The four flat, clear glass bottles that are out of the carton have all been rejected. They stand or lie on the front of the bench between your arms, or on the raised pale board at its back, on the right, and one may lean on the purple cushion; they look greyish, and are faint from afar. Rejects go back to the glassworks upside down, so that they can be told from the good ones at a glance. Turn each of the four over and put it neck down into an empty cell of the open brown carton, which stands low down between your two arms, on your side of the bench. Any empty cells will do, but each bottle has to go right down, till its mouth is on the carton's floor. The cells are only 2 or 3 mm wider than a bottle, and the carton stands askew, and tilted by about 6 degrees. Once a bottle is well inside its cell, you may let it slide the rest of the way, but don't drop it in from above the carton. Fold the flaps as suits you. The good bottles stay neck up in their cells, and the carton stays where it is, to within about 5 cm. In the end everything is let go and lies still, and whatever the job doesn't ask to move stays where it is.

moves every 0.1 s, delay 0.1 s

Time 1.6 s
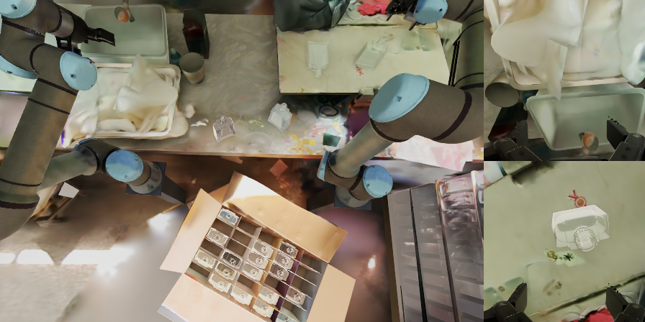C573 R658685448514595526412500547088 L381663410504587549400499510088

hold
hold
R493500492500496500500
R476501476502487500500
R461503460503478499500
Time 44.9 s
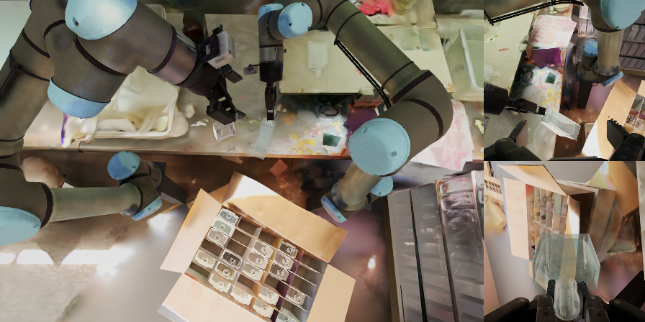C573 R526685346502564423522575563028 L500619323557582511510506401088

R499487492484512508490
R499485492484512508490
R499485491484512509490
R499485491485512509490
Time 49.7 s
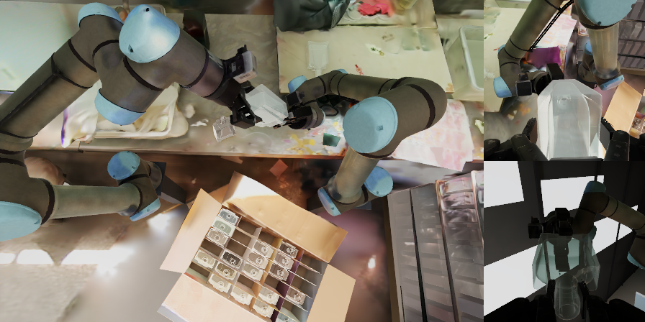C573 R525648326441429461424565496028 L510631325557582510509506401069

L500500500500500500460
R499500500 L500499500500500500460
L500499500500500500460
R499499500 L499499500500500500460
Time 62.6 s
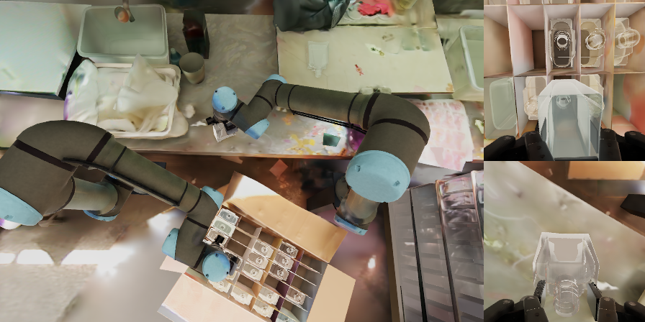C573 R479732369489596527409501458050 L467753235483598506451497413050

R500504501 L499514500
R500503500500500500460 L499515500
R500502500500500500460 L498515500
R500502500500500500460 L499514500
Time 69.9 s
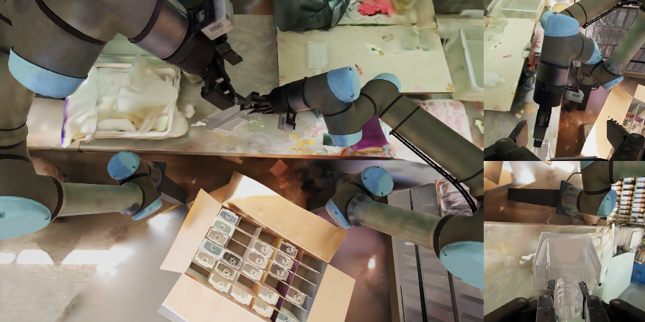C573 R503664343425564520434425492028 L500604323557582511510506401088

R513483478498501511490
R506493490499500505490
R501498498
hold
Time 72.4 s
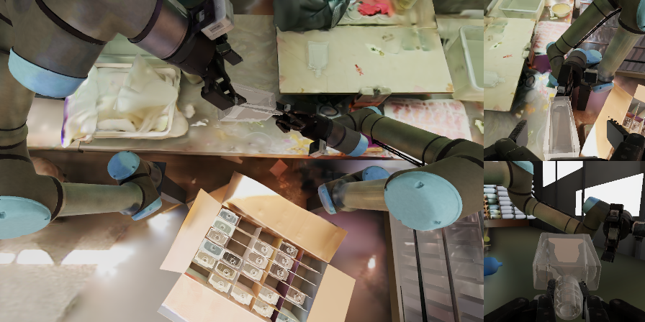C573 R520638330414452517549413501028 L500604323557582511510506401088

R510487497498499520490
R509488497498499521490
R509488498498499520490
R505493499499499513490
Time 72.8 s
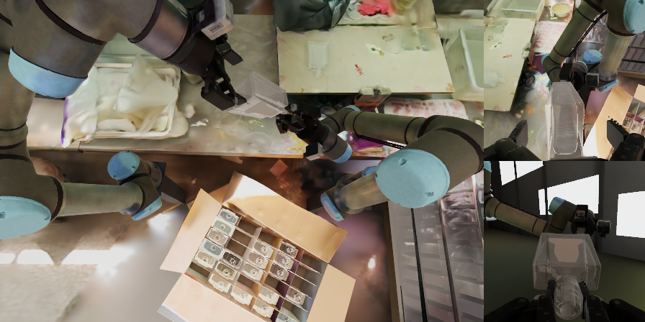C573 R524634329429432517570428503028 L500604323557582511510506401088

R503496500500500505490
hold
hold
hold
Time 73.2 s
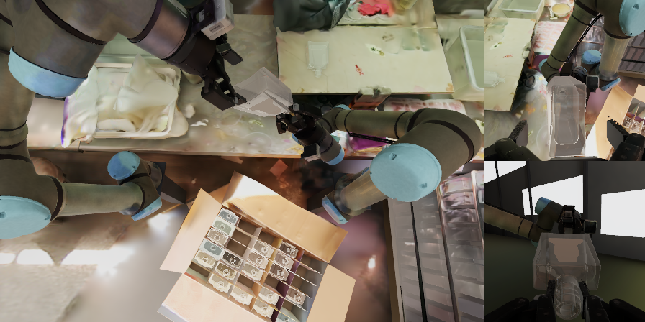C573 R525632329434427517575434504028 L500604323557582511510506401088

hold
L502505501500499500482
L505509501500499499482
L507512501501499499483
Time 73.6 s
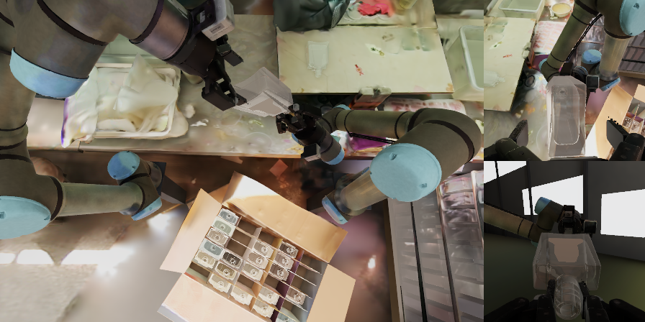C573 R525632329434427517575434504028 L501605323557582511510506401079

L507512500
L508512501
L509511502
L510510503
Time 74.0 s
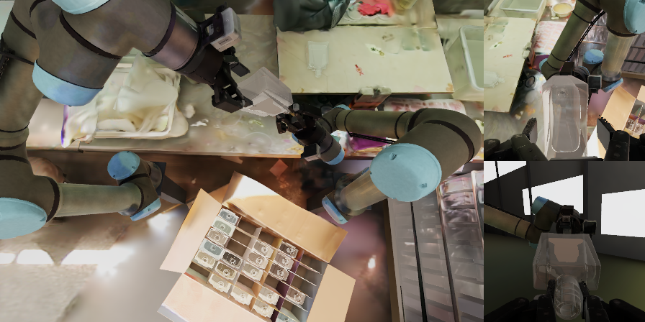C573 R525632329434427517575434504028 L503609323557581512511507401070

L511511503
L511512503
L511512503
L509510503
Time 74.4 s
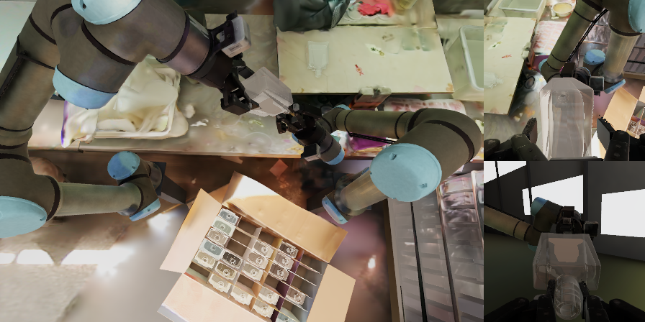C573 R525632329434427517575434504028 L507613324558581512511507401070

L508508502
L506506501
L505505501
L503504501
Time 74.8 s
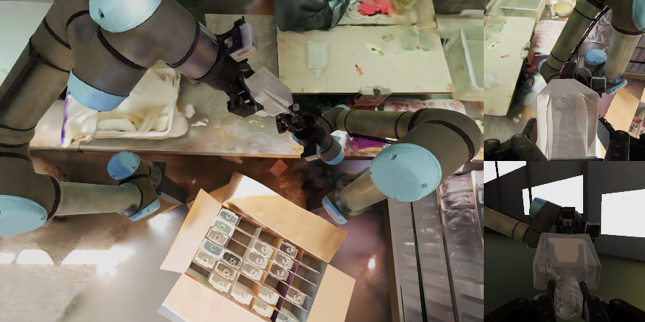C573 R525632329434427517575434504028 L510616324557581512511507401070

L502503502
L501501501500499500460
R499500500 L501500501500499500460
L500500501500499500460
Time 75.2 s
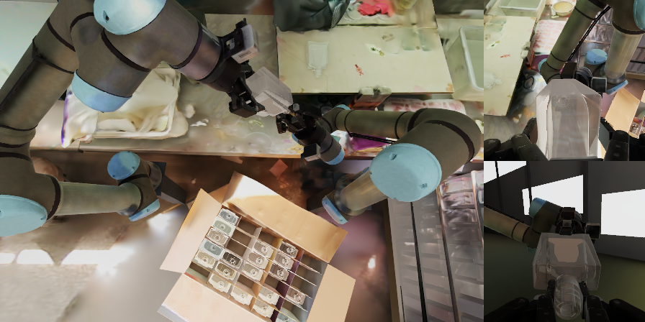C573 R525632329434427517575434504028 L510617325557581512511506401060

L500499501500500499460
R499500499 L500499500500500499460
R499500499 L500499500500500500460
R499499499 L500499500501500500460
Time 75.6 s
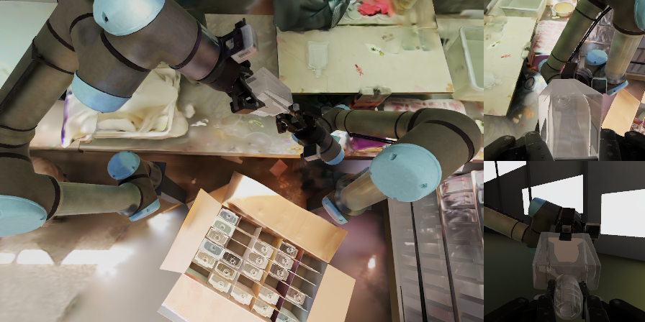C573 R525632329434427518575434503028 L510617325558581512512506401050

hold
R499499500500500500540
R499499500500500500540 L499499500
R499499499500500500540
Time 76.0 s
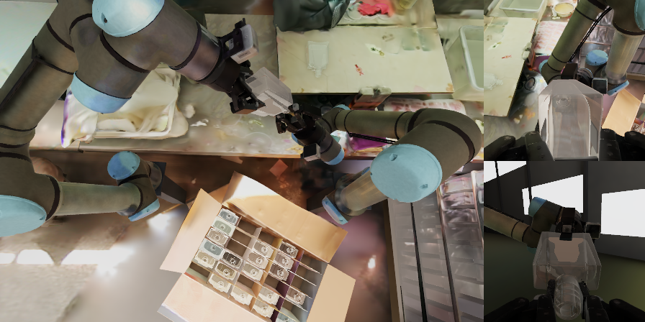C573 R525632329434427518575434504032 L510617325558581513512507401050

R500500500500500500540
R500500500500500500539 L498497500
R500500500500500500527 L496495500
R501497504500500500514 L493492499
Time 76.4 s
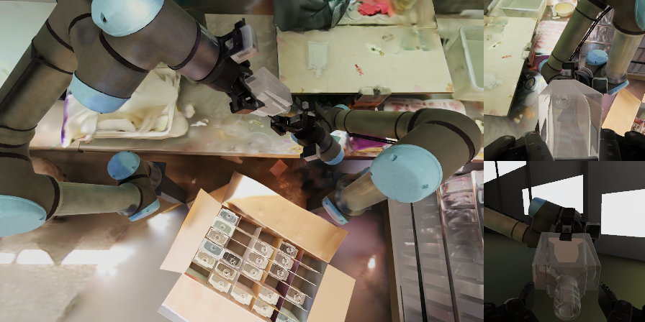C573 R524632328434427517575434504080 L510616325558581513512507401050

R503494509 L491489498
R504491512 L490487497
R504491513 L489487498
R504491512 L489487498
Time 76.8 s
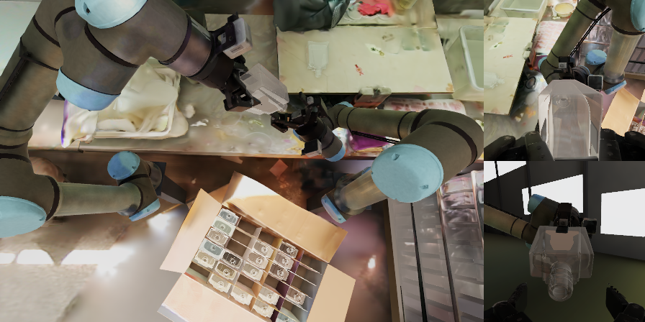C573 R525630331434427517575434504088 L507613324558581513512507401050

R504491513 L489488498
R504491512 L489488497
R504491513 L489488497
R504491512 L489487497
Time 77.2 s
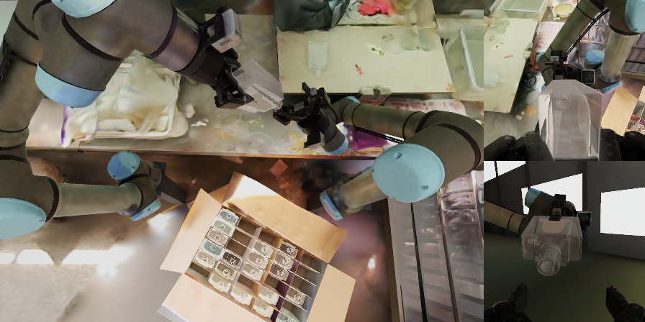C573 R527627336434427517575434504088 L503609323558581513512507401050

R504491512 L490487498
R504491512 L489487498
R505491513 L489487498
R503494508 L493492498
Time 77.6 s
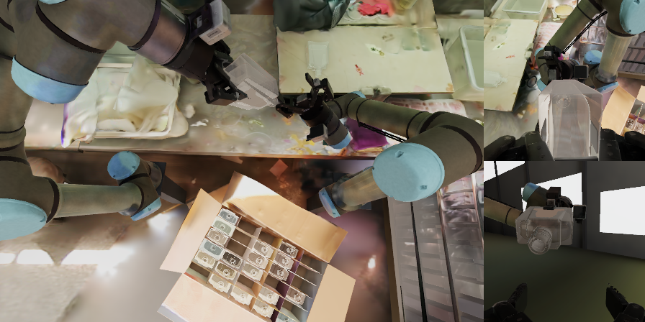C573 R528623340434427517575434504088 L499605323558581513512507401050

R501497504 L497496499
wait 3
L504505498499501501490
L516522493498503504490
L533548483497506510490
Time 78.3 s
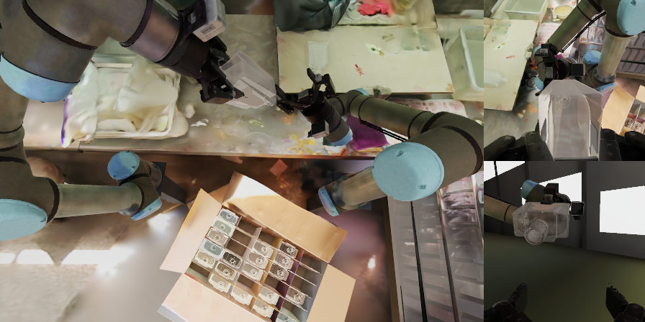C573 R529622342434427517575434504088 L499604322557581512511507401050

L548575470496508515490
L555598453497511519490
L553619434499513522490
L544635416502515524490
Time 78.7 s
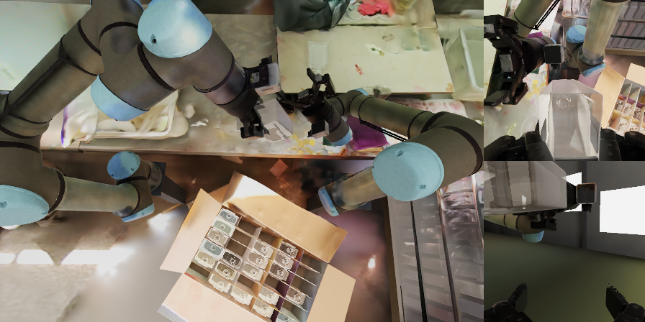C573 R529622342434427517575434504088 L515632309541591503499504400050

L524590441502510516490
L511595434503511516490
L498608423506513517490
L496597430505511516490
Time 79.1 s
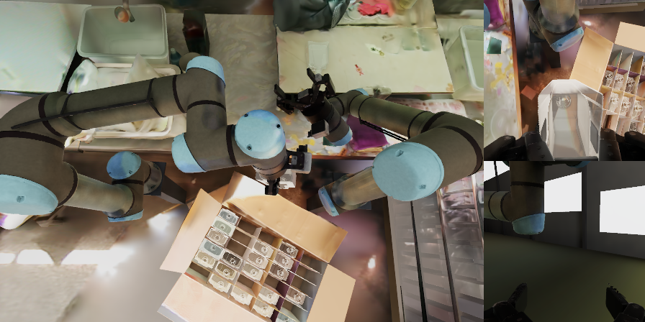C573 R529622342434427517575434504088 L524671284520598502482505402050

L484590436508511514490
L471595434509512514490
L472585440508511512490
L468571453508510510490
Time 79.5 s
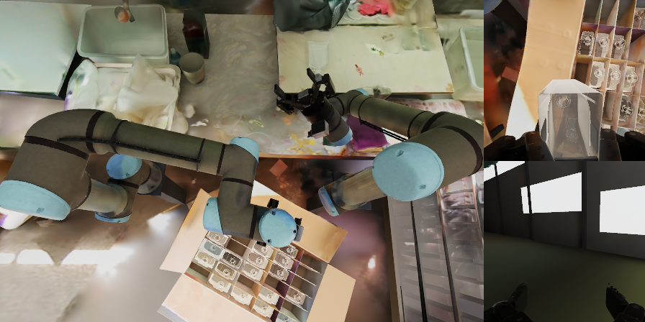C573 R529622342434427517575434504088 L517708257501599510465510407050

L465566459509510509490
L455576453510511511490
L471546474506506506490
L487521489503503502490
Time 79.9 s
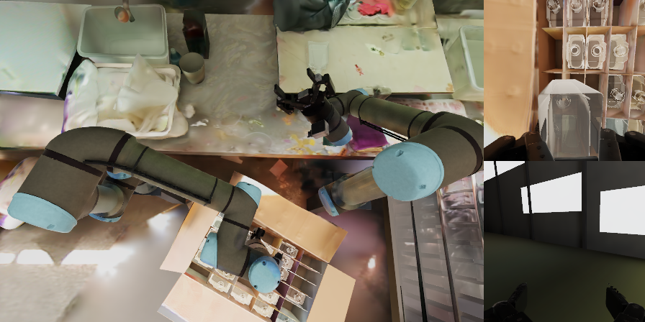C573 R529622342434427517575434504088 L504731242492597521453515413050

L497506498
hold
hold
hold
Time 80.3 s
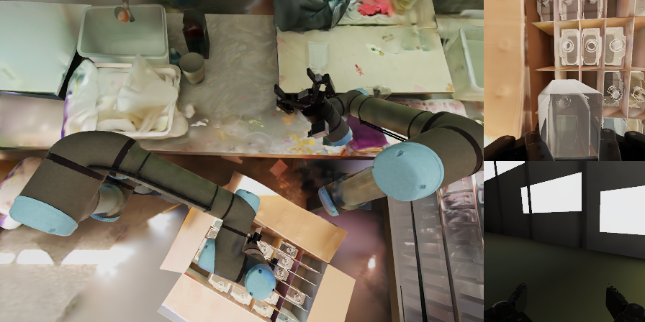C573 R529622342434427517575434504088 L502734241491597523452516414050

R500505508498500499500
R500520530493503495500
R502541562484506490500
R510564592475509487500
R524581609468510487500
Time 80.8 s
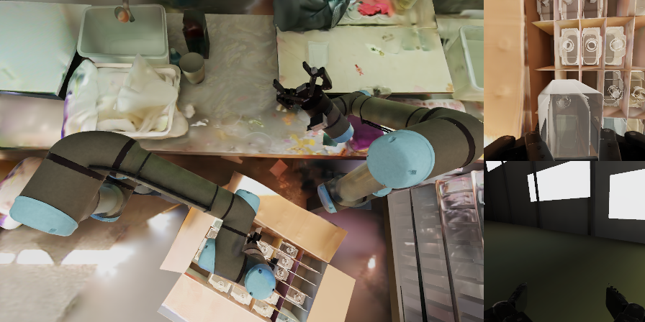C573 R530632356430435529570429509088 L502735241491597523451516414050

R542595615462512489500
R560602609458512493500
R543567566472508498500
R551565554472508502500
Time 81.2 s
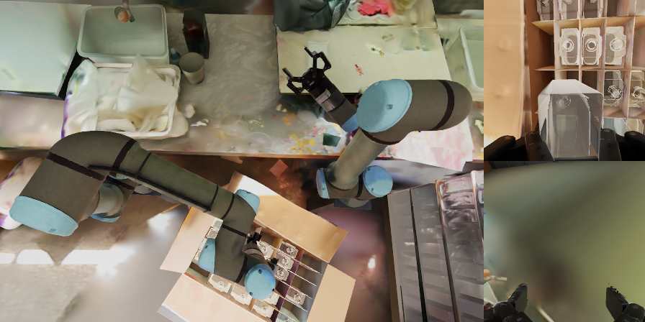C573 R545665395431465563564431533088 L502735241491597523451516414050

R559569549469508505500
R581588557461511509500
R570571537468509511500
R555552522476508511500
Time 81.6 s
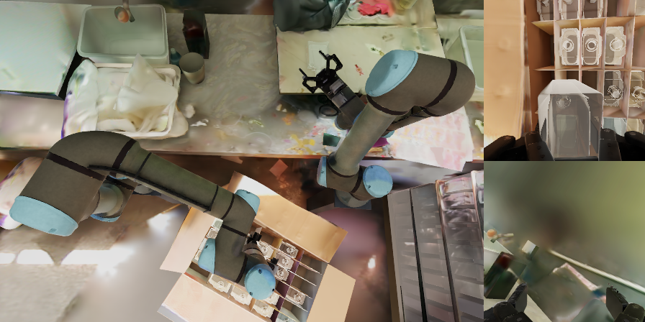C573 R568691413440489579573453549088 L502735241491597523451516414050

R534531511485505507500
R515514504493502504500
R503503501
hold
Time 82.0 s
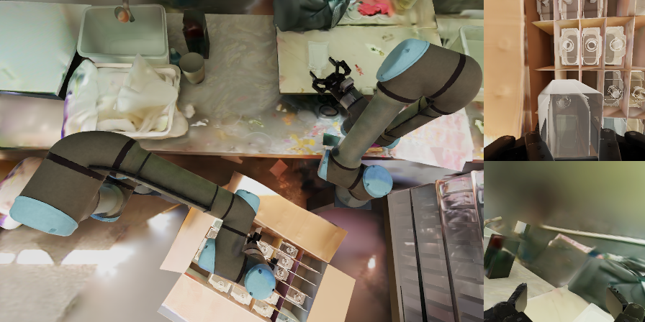C573 R580702417445499584580469552088 L502735241491597523451516414050

hold
hold
hold
R502502501493503499500 L499502500
R503504504486506498500 L499505500
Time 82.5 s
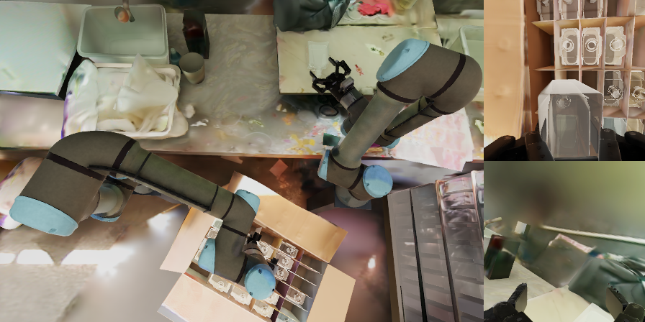C573 R580702418445500584580470552088 L502735241491597523451516414050

R504505504481509497500 L499507500
R504505505481509497500 L500507500
R504506504481509497500 L499506500499500499490
R503506505481508497500 L499506500
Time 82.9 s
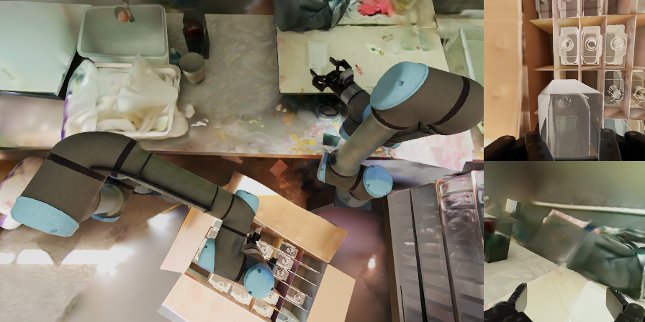C573 R581704419455521587585479549088 L501737241491597523451516414050

R503505505481508497500 L499506500
R504504505481508497500 L501505500
R504505504481509498500 L500507501
R504505504481509498500 L500508502
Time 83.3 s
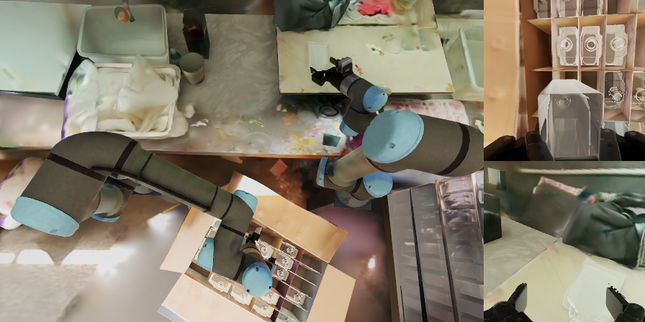C573 R583706421465543583589488544088 L501739241492597522451516414050

R504505504481509498500 L500508502
R504504505481508497500 L501508502
R504505504481509497500 L501508502
R504505504481509497500 L501508502
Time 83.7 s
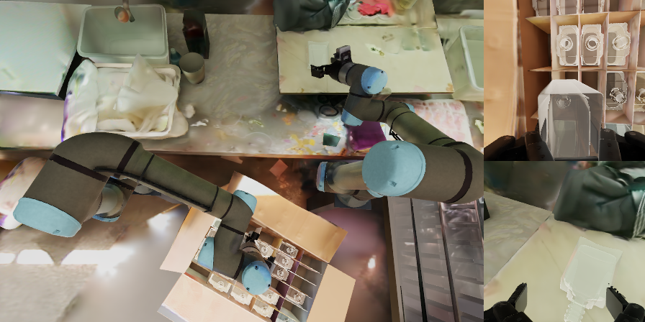C573 R585708423475563573593496536088 L501742241492597522451516414050

R504505504481509498500 L501508502
R504505505481508498500 L501508502
R503506504481508498500 L501508502
R503505503482508497500 L501507502
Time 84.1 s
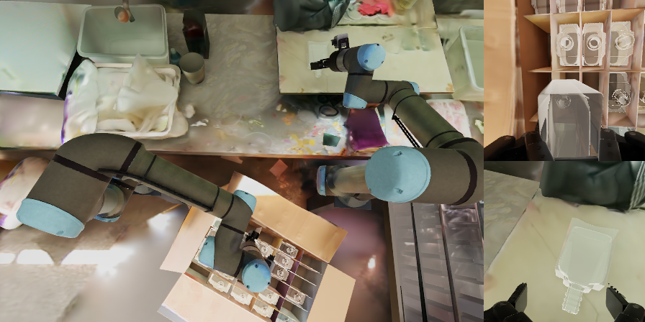C573 R586710424484580558597501525088 L501745242492597522451516414050

R502504502487506498500 L501505501
R502503503488505498500 L501505501
R502504503488505499500 L500505501
R502503503488506499500 L500505501
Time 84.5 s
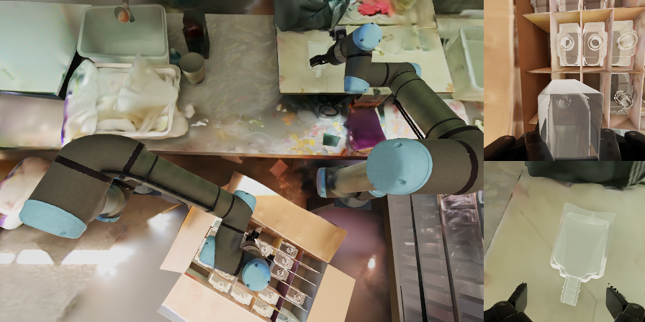C573 R587711425490590543598502517088 L501748242492597522451516414050

R503504502489505499500 L500504501
R502503502489505498500 L501504501
R502503502489504498500 L500504501
R501503502491504499500 L501503500
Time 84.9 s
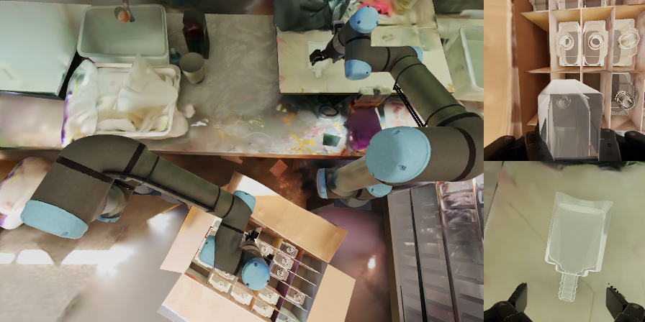C573 R588712426494595530599503510088 L501749242492597522451516414050

R502503501492504499500 L500503500
R501502501493504499500 L501502500
R501502501493503499500 L501502500
R501502502493503499500 L501502500
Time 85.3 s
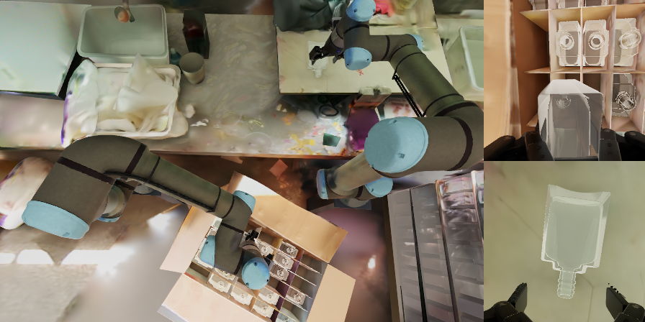C573 R589713426497598521600502505088 L501750243492597522451516414050

R502503502492503499500 L500503500
R501502501494503499500 L500502500
R501502501494502500500 L500502500
R501502501494503500500 L501502500
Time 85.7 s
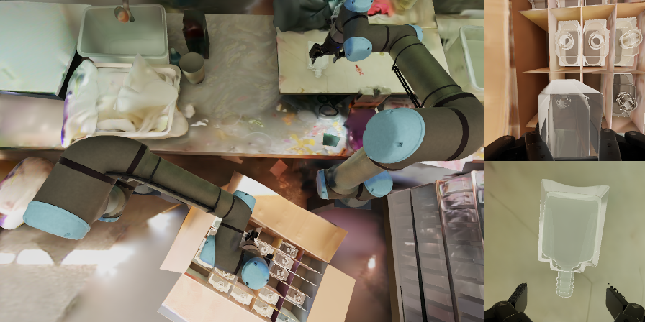C573 R589714427498599512600502501088 L501751243492597522451516414050

R501502502493503499500 L501502500
R502502501493503499500 L500503500
R502502501493503499500 L500502500
R501502501494503499500 L500502500
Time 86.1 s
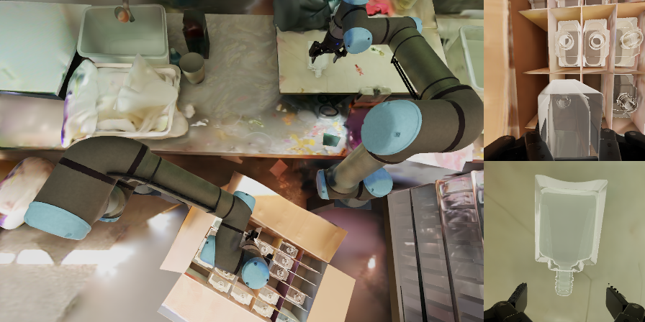C573 R589714427499600504600501498088 L501752243492597522451516414050

R501502501497502499500
hold
hold
hold
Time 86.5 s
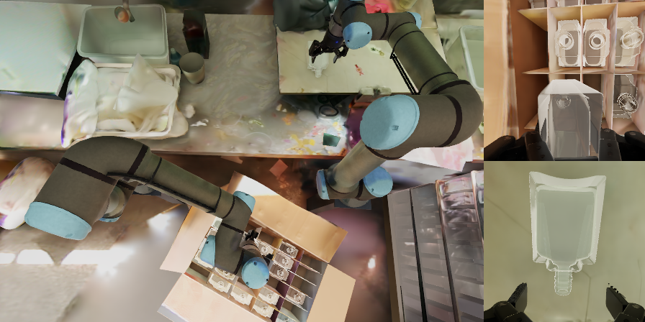C573 R590715427500600500600500496088 L501752243492597522451516414050

hold
R500505500500500500469 L499500499
R499510500500500500469 L498499497
R499513500500500500469 L499500498498500501490
R498514500499500500485 L501500501495499502490
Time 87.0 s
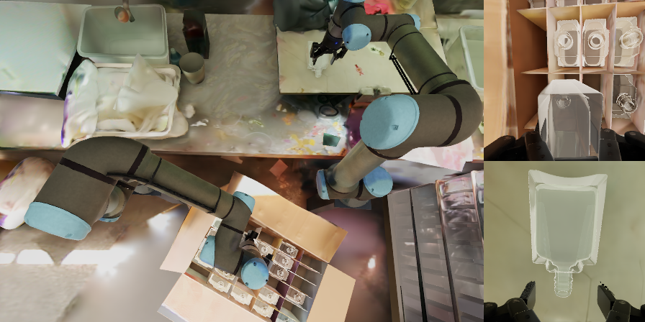C573 R590716427500600500600500496064 L500752242492597522451516414050

R499514500 L503501504492499503490
R498514500 L503501505492499504490
R499515499500501500494 L503502506492500504490
R499516500500501500494 L503502506492499504490
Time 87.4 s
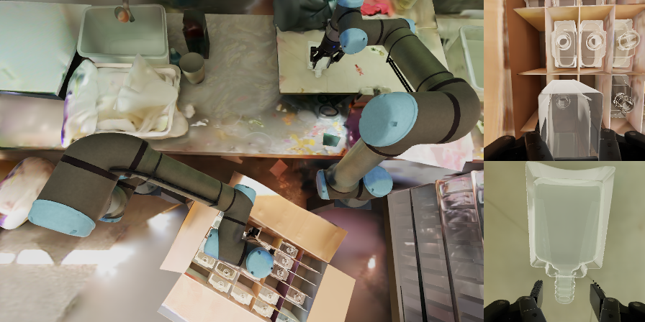C573 R589721427500600500600500496056 L501753243488598514452506413050

R500516500500501500494 L502504506493499503490
R500516500 L502504504494499503490
R500514499 L501507503497500501490
R500512500 L501510501
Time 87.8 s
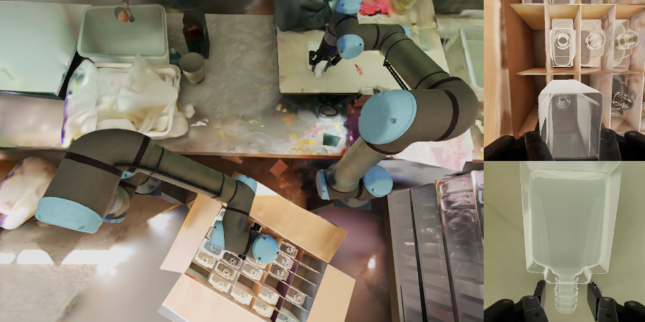C573 R589726427500600500600500495050 L502755245483598506453497412050

R500509500 L499513500
R500507500 L499514500
R500505500 L498514500
R500504500 L498515500
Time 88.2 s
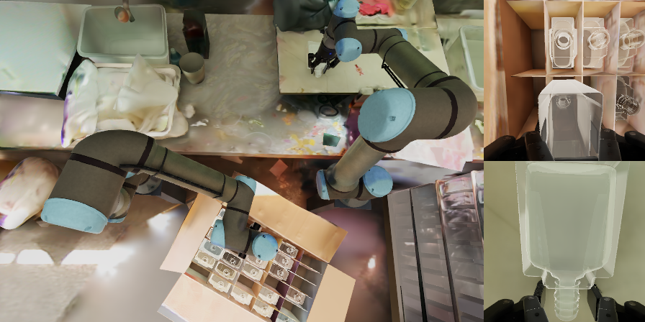C573 R589729427500600500600500495050 L502759245484598505453497412050

R500503500500500500460 L498515501
R500502499500500500460 L499515501
R500501500500500500460 L499513500
R500501500500500500466 L499511500
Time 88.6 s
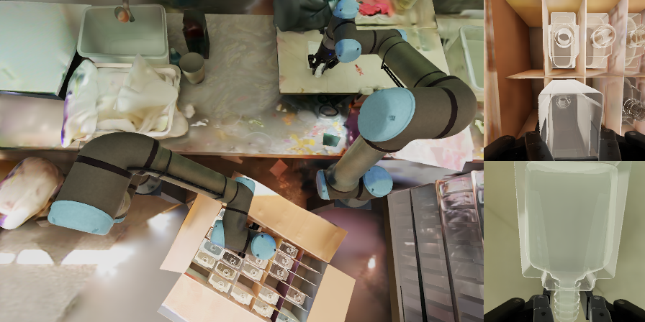C573 R589730427500600500600500495031 L501765245484598505453497412050

R500500500500500500473 L499507500
R500500500500500500473 L500505500
R500499500500500500473 L500503500500500501514
L500503500500500501512
